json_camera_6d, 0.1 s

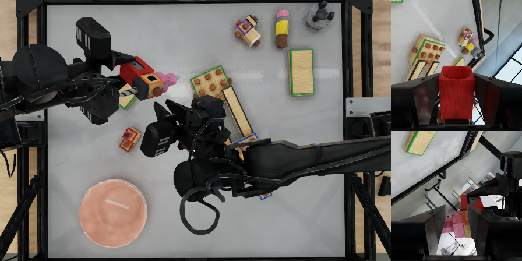R -63 -48 497, -65 -64 41, -67 24 -70, 27. L -130 -121 486, 67 -37 64, 26 -69 -67, 38. Camera 716, -1 -1 -100
{"right": {"position": [-0.063, -0.048, 0.497], "rotation": [-0.347, 0.731, 0.588, -0.673, 0.242, -0.699], "gripper": 0.027}, "left": {"position": [-0.130, -0.121, 0.486], "rotation": [-0.692, -0.619, 0.370, 0.263, -0.695, -0.669], "gripper": 0.038}}

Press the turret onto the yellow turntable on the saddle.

{"right": {"position": [-0.066, -0.050, 0.502], "rotation": [-0.473, 0.682, 0.558, -0.622, 0.189, -0.760], "gripper": 0.028}, "left": {"position": [-0.133, -0.116, 0.490], "rotation": [-0.728, -0.498, 0.472, 0.180, -0.802, -0.569], "gripper": 0.000}}
